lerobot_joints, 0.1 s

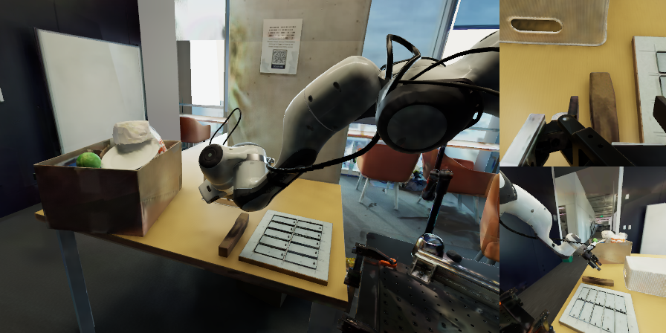R joints 10 68 -21 -66 -39 136 -72, 784 -177 148, 17 -71 -69, -97 -24 0, 75. Camera 352 525 559, 46 -83 -32, -86 -50 5
{"j1.pos": 10.1, "j2.pos": 68.1, "j3.pos": -20.9, "j4.pos": -66.3, "j5.pos": -39.0, "j6.pos": 135.7, "j7.pos": -71.8, "grip.pos": 85}

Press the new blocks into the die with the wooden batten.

{"done": true}
